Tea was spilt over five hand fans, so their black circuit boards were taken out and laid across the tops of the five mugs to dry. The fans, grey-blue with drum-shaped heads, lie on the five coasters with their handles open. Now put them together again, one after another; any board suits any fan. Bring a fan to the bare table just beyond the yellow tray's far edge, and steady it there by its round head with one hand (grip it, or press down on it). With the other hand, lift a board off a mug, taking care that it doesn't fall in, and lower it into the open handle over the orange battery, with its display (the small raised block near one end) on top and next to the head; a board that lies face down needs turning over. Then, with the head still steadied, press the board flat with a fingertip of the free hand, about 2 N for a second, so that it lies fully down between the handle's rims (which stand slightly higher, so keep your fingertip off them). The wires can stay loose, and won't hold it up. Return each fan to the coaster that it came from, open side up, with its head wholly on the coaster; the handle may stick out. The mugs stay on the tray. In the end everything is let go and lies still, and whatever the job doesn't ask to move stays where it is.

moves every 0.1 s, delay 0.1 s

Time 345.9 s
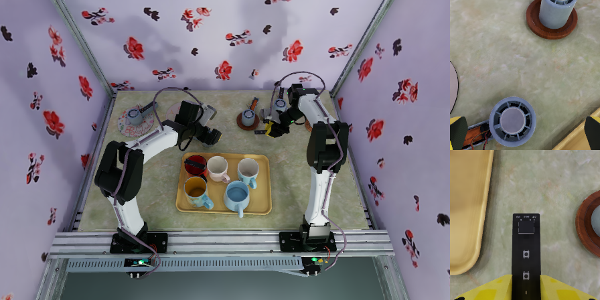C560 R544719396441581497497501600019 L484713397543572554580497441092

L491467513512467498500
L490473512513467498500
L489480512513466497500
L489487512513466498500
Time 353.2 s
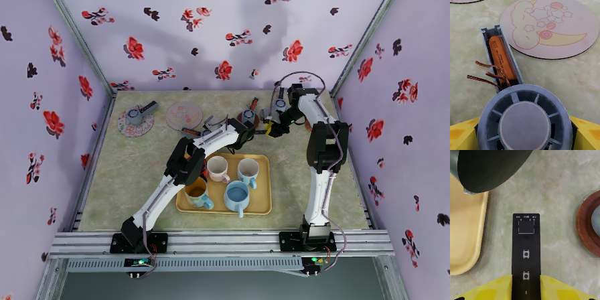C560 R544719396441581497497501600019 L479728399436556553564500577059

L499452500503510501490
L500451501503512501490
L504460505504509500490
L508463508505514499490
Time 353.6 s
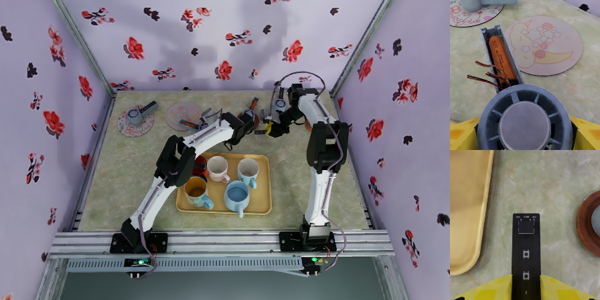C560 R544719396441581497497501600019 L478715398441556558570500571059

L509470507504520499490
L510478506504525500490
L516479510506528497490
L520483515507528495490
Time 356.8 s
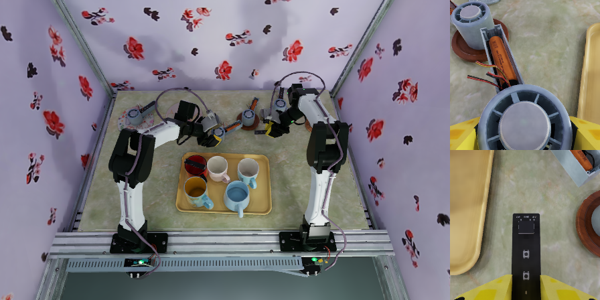C560 R544719396441581497497501600019 L494722396578560520522504402059

R458506499 L511502492501534493490
R455512500 L509505490499533493490
R459515500 L508506488498531493490
R470515503 L505507486496524493490
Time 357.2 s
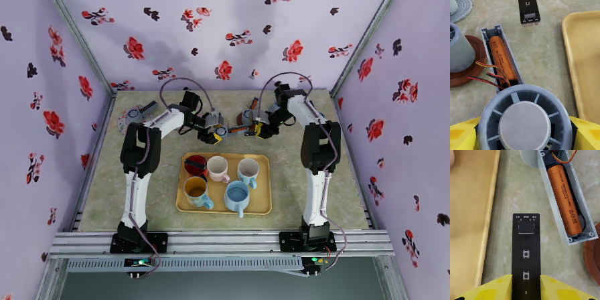C560 R532720395441581495495502600019 L497723397580560498492508401059

R478514505502503500490 L502513485493518493490
R484515506502503500490 L501516486491513493490
R486516504 L502518491491509493490
R486516502 L502517493491507493490
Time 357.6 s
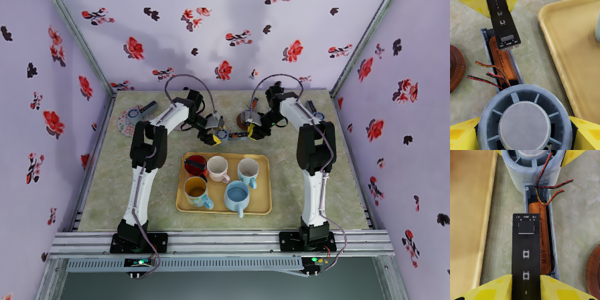C560 R525722395441580497496502600019 L498727395578561484474507404059

R487516502 L503513495492505492490
R488516501 L503509497493504492490
R490516501 L504508498493503492490
R491515501 L504508499492502492490
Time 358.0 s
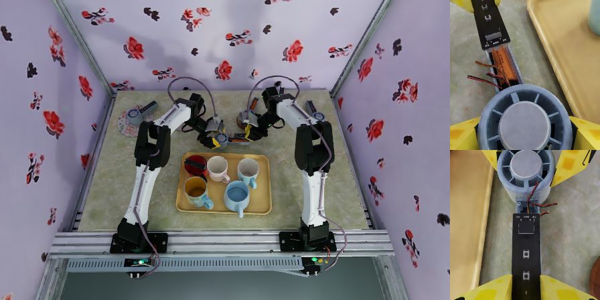C560 R523724395440580496497502600019 L497731394576561478469504405059

R490515501 L504509498492502492490
R491514501 L504508497492502492490
R493513501 L503505498492501492490
R495512501 L503505498493500492490
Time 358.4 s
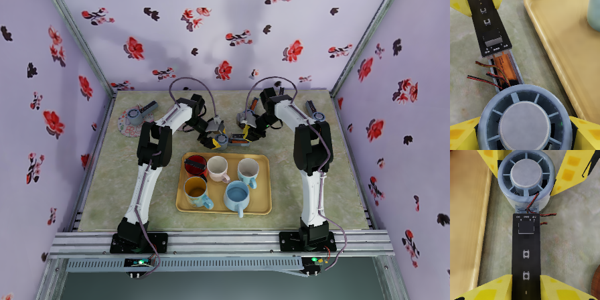C560 R521725395440580497497502600019 L497733394575561475467503406059

R496512501 L503505498493500492490
R497512501 L503505498493499492490
R497512500 L503505498493499493490
R497510500 L503505498493499493490
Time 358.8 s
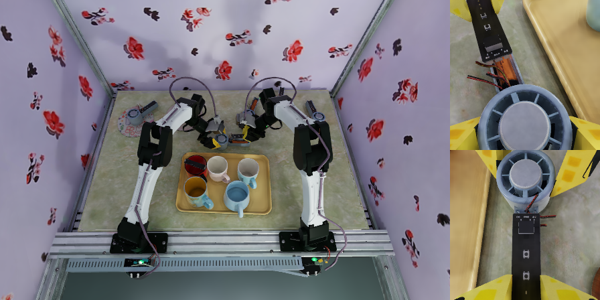C560 R520726395440580497497502600019 L498733394576560475466503406059

R498506501 L502504498493499494490
R499502502 L502504498495500495490
L502503498497500498490
L502503497
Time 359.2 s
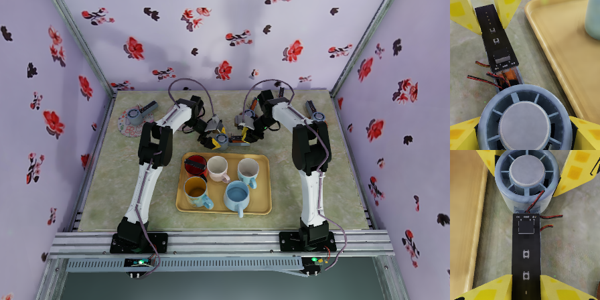C560 R520728395441581497497502600019 L498733394580554473467501405059

L501503497
L501503498
L501503498
L500502498
L500503499
L499502499
L499502499
L499502499
L499502499
L499502499
L499502499
L499502499
L499502499
L499502499
L499502499
R498501500 L499502499
R495502499501500499490 L500502499
R493504498501501498490 L500502499
R492506498 L499502499
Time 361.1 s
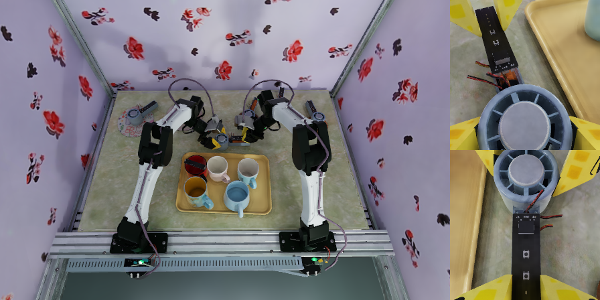C560 R520729395442581497498502600019 L498733394580554473467500405059

R492505500 L499502499
R494502502 L499502499
R497500503 L499502499
R498500502 L499502499
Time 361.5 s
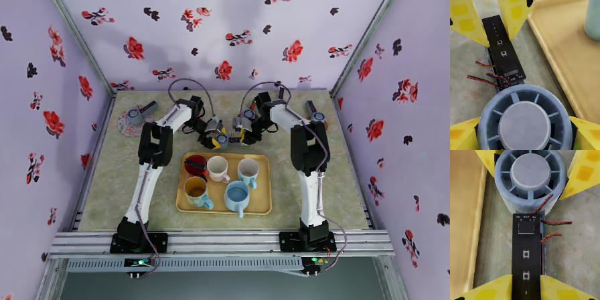C560 R518730394443582497498502600019 L498733394580554473467500405059

R498500502 L499502499
R498500501 L499502499
R498500501 L499502499
R498500501 L499502499
L499502499
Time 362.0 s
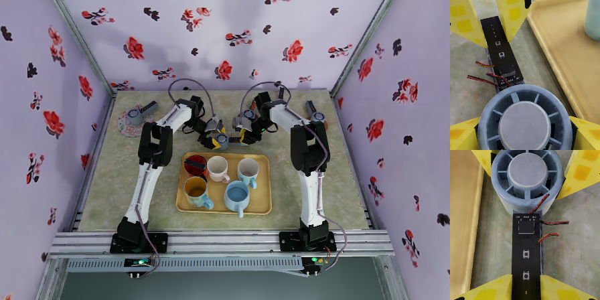C560 R518730395443582498498501600019 L498733394580554473467500405059

L500502499
L500502499
L499502499
L499502499
L499502499
R500500502500499499490 L499502499
L499502499
L499502499
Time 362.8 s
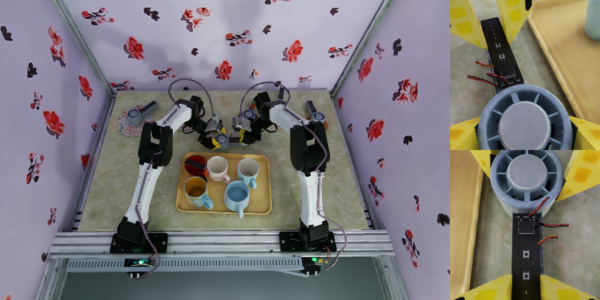C560 R518730395443582498498501600019 L498733394580554473467500405059

R499499502 L499502499
R499499503 L499502499
R499498502 L499502499
R499498501 L499502500
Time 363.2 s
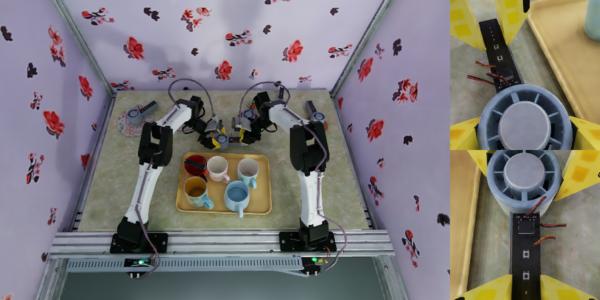C560 R517731396443582499498500600019 L498733394580554473467500405059

L499502500
R500500498 L499502500
R501501497 L499502500
R501501498 L499502499
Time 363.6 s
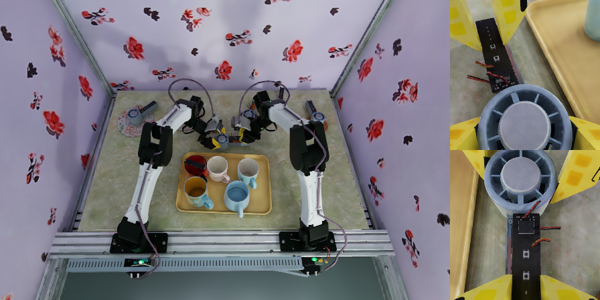C560 R517730396443582499498500600019 L498733394580554473467500405059

L499502500
L499502500
L499502499
L500502499
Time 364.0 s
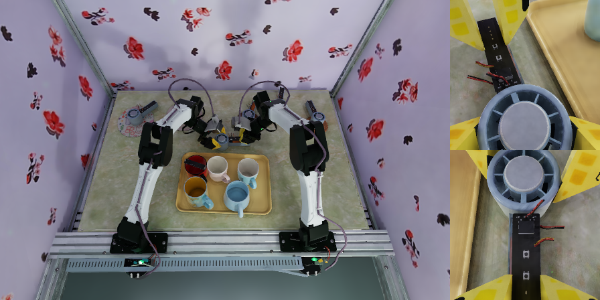C560 R517730395444582498498500600019 L498733394580553473467500405059

R500500499 L500502499
R500500498 L499502500
R500500499 L499502500
R500500499 L499502500
hold
L499502499
L499502500
L499502500
hold
L500502499
R501500498
R501500498499500500490 L499502500
R501499498 L499502500
R500498499 L499502500
L499502500
L499502500
R500498499 L499502499
L499502499
hold
L499502500
L499502500
L499502500
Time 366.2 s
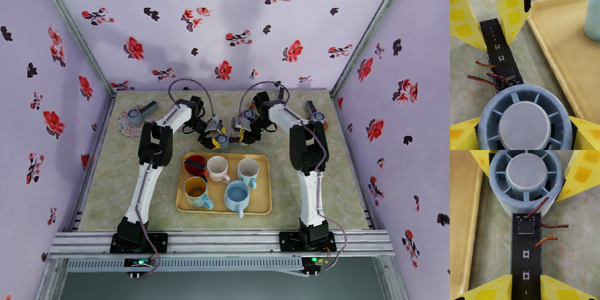C560 R517731395444583498498501600019 L498733394580553473467500405059

L499502500
L499502499
R500498501 L500502499
L500502499
hold
R499498501 L499502500
R499498501 L499502500
R500498501 L499502500
R500498501
R500498501
R499498501 L499502500
R499498501 L499502500
R500498501
L500502499
L500502499
R499499501500500500514 L499502500
R500499501501500500512 L499502500
R500498501501500500511 L499502500
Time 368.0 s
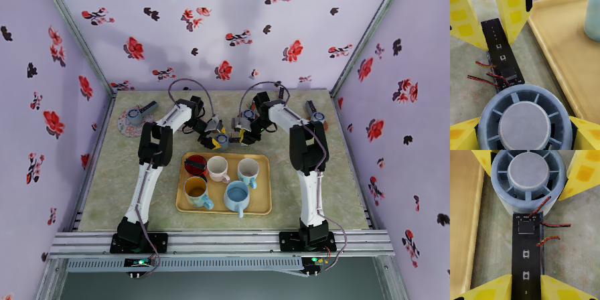C560 R518731395444583497498502600025 L498733394580553473467500405059

hold
L499502500
L499502500
R500499501500500500470 L499502500
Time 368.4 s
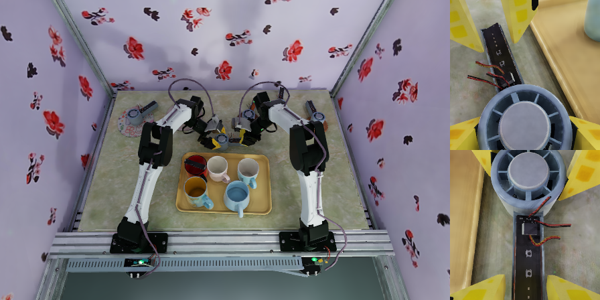C560 R518731395444583497498502600031 L498733394580553473467500405059

R500499501500500500469 L499502500
R500499501500500500488
R499499506 L499502499
R499501505 L499502499
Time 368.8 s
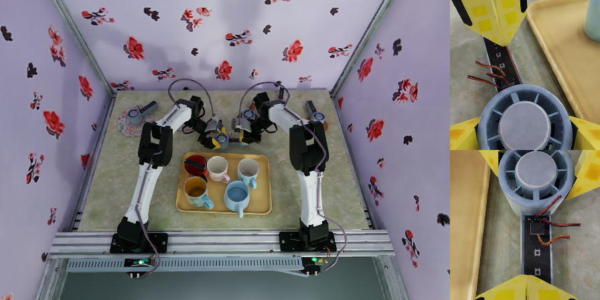C560 R518731393444583495497504600000 L498733394580553473468500405059

R500504504 L499502499
R500506502 L499502499
R501507501499500499500 L499502499
R501508500 L499502499
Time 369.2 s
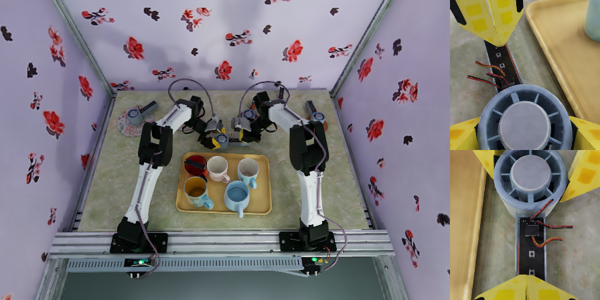C560 R517730394444583497497502600000 L498733394580553473468500405059

R501509499 L499502499
R501510499 L499502499
R501512499
R501512498
R502514497497500498500
R502515497497500498500
R502516497496500498500
R502516497496500498500
R502517497496500498500
R502518497496500498500 L499502499
R502519498496500498500 L499502499
R502520497496500498500 L499502499
R502521497496500498500 L499502499
R502522497495500498500 L499502499
R502523496495500498500 L499502499
R502524496495500498500
R502525496494500498500 L499502499
R502526495494500498500
R502526495494500498500
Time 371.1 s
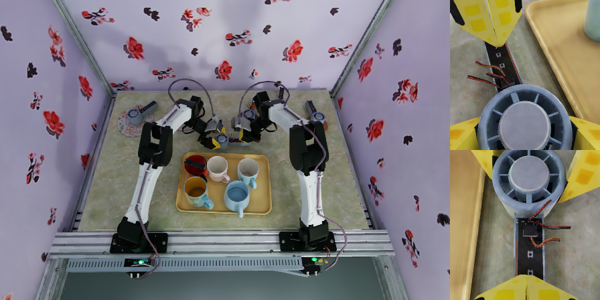C560 R517731395444583497497502600000 L498733394580553473468500405059

R502525495494500498500
R502524495494500498500 L499502499
R503525495494500498500
R502525495494500498500
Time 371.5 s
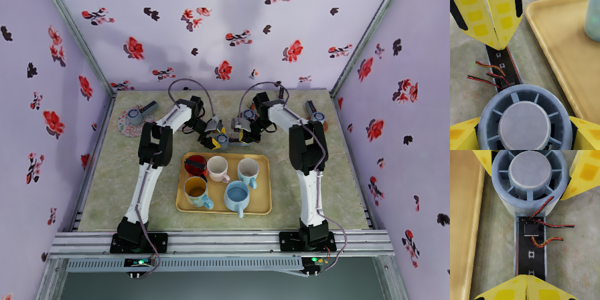C560 R517732394444583496497503600000 L498733394580553473468500405059

R502525495494500498500
R502526495494500498500
R502527495494500498500
R503528495494500497500
R503529494493500497500 L499502499
R503530494493500497500 L499502499
R500500500500500500500
hold
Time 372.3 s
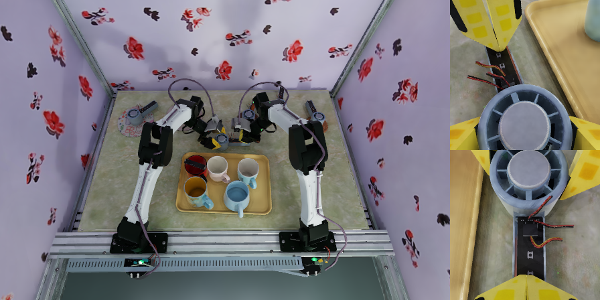C560 R517732395444583496497503600000 L498733394580553473468500405059

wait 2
R500503499 L499502499
R501504499
R500504499
R501504498
R501504498
R501504498
R501504498
R501504498
R501504498 L499502499
R501504498
R501504498 L499502499
R501504498
R501504498
R501504498
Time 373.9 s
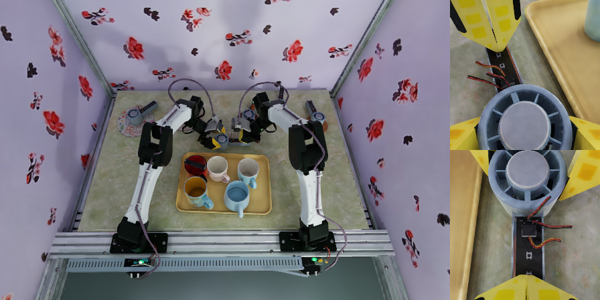C560 R517732395444582496497503600000 L498733394580553473468500405059

R501504498
R501503498
R501504498
R501503498
R501503498
R501503498
R501503499
R506489499499503499500
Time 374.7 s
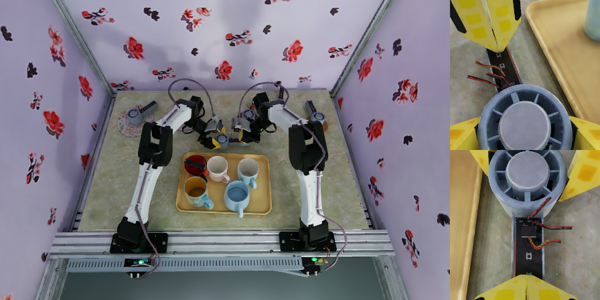C560 R517732395443582497497502600000 L498733394580553473468500405059

R510474500498505499500 L499502499
R514461500498507499500
R513460500499507499500
R519450504502512500540
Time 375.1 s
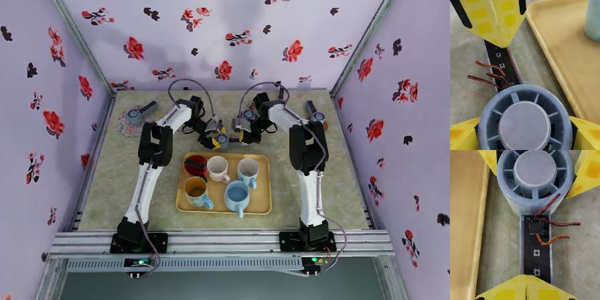C560 R518730393444583495498506600000 L498733394580553473468500405059

R523444506503517500540
R523448505502518500540
R524459499500521500540
R523472494498523500540
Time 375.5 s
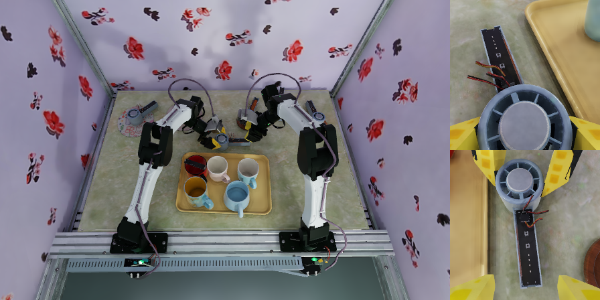C560 R523717394443582505510502599057 L498733394580553473468500405059

R521482494498523499527 L499487500
R518481502502522500511 L499472500501499500490
R516479509505521500500 L499457500502498500490
R513479511506517501500 L500454501503498500490
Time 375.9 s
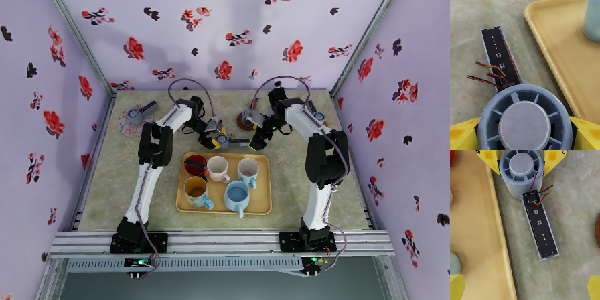C560 R529715388446584509528508596093 L498733394580553472468499405059

R515478511506520500500 L499441505508492497490
R518477509506523500500 L498427510515486493490
R515479509506520500500 L501429514517488491490
R511479513506514501500 L508431524520492488490
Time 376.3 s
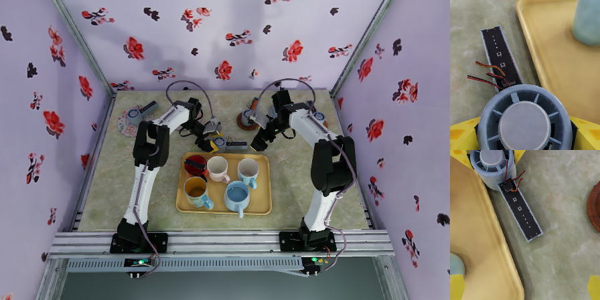C560 R533714386450585517543507590093 L495731389577558475474493404059

R511480514507514501500 L500439534517491487490
R514481511506517501500 L488449539515487488490
R516480508506519500500 L479447542515485489490
R513477511507515501500 L484442539517488489490
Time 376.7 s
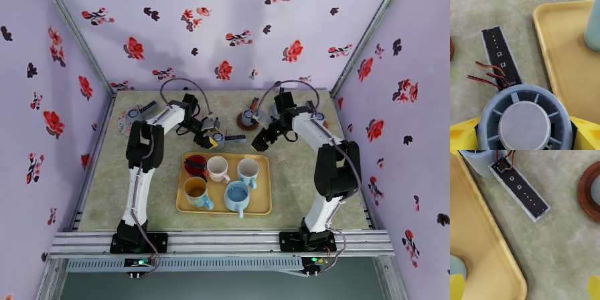C560 R535713385452585522553507585093 L492728393580559484484496401059

R513477512507516501500 L485436542519488489490
R515479511507517501500 L484436543519488489490
R517480508506520500500 L479438546518487489490
R514479510507516500500 L483441540518490490490
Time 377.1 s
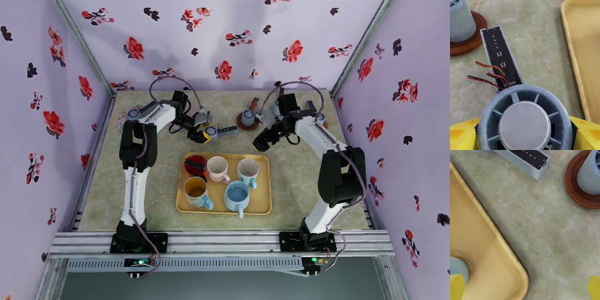C560 R538711384456585528563506578093 L485726401581559496497498400059

R510479513507512501500 L491442532517494491490
R511480513507513501500 L490443533518493491490
R514481510507516500500 L484443540519490491490
R517478507507519500500 L477443547520488491490
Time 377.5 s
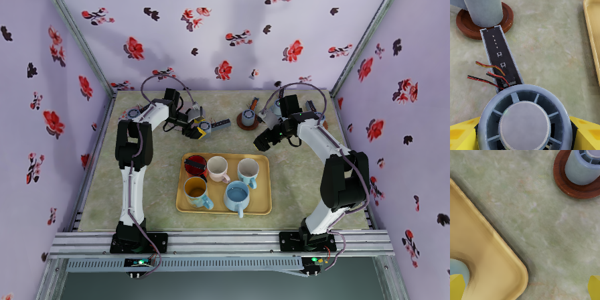C560 R540710383460586533570506571093 L478726407581559505507498400059

R514477510508516500500 L479444542519490492490
R510478513508512501500 L488445533519494492490
R511481513507513501500 L489448535519493492490
R513482510507515500500 L483450541519491492490
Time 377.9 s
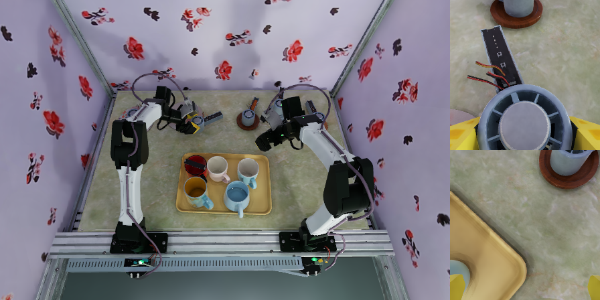C560 R543708382464586537577505564093 L471725414580558515519500402059

R516479507507518500500 L476454547519488493490
R513478509508516500500 L477455542518490494490
R513478510508517501500 L475456545518489494490
R512480510508517500500 L476456547518489494490
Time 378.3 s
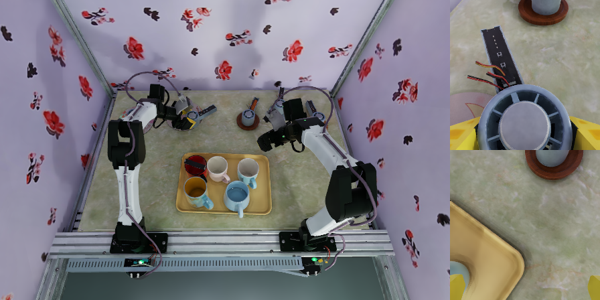C560 R546707381470586541584504554093 L464724420578558525530502404059

R512482509507518500500 L476456549518489494490
R510481510508516500500 L478455547519490495490
R508484511508515500500 L483459542517492496490
R505488511508513501500 L489462537515495496490
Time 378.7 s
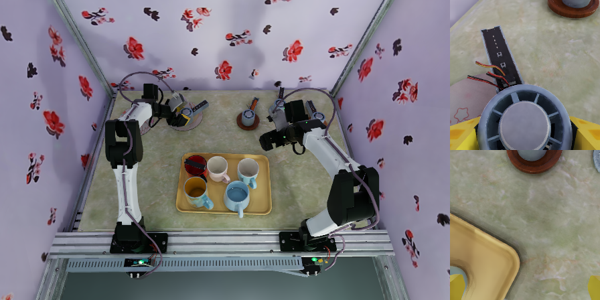C560 R549707380476587544590503543093 L456726426574558534541501409059

R503491512508512501500 L494465534514496496490
R502490513509511501500 L495467531513497496490
R501487514509510500500 L495466528513497496490
R501485514510509500500 L495463529514498496490
